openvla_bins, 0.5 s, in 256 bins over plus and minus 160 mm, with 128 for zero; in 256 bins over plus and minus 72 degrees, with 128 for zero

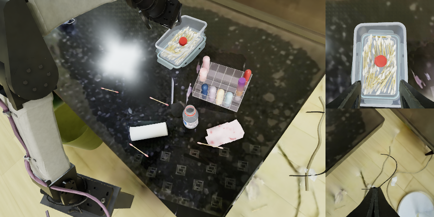R 459 -36 332, 30 -20 93, 93 -15 -33, 0. L 28 -270 586, 47 -5 88, 77 50 -39, 41. Camera 554, -15 -45 -88

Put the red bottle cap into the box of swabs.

128 128 128 128 128 128 0 128 127 128 128 128 128 115
